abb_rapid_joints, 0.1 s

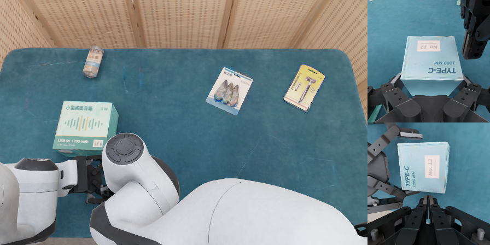R joints 4 21 45 -134 -2 150 -13, 310 179 90, -16 18 -97, 26 -94 -21, 1. L joints -20 13 36 -156 -80 124 118, 356 223 42, 19 -70 -68, -96 -27 1, 85. Camera 243 8 859, 37 2 -93, 8 -100 1
T_ROB_R: MoveAbsJ [4.2,20.6,44.8,-133.8,-1.7,150.1,-12.6], vmax, fine, tool0;
T_ROB_R: g_MoveTo 1.4;
T_ROB_L: MoveAbsJ [-19.6,13.0,35.6,-155.6,-80.3,124.4,117.9], vmax, fine, tool0;
T_ROB_L: g_MoveTo 85.0;

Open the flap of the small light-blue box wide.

T_ROB_R: MoveAbsJ [4.0,20.2,45.0,-134.0,-1.5,149.8,-12.7], vmax, fine, tool0;
T_ROB_R: g_MoveTo 0.0;
T_ROB_L: MoveAbsJ [-19.6,12.3,36.0,-156.0,-80.2,124.4,117.8], vmax, fine, tool0;
